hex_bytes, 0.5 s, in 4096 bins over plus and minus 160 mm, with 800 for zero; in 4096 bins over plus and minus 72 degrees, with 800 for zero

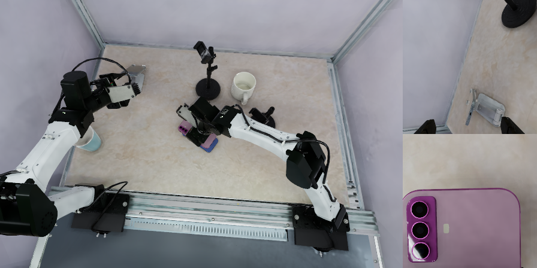R -17 819 333, -39 90 20, 54 5 84, 71. L -255 659 444, 49 44 75, 27 74 -61, 62. Camera 883, 1 93 37, 100 -1 0

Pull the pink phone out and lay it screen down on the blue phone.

75F7FE95C7FE8047FBAB056E79CB487CE62194F527
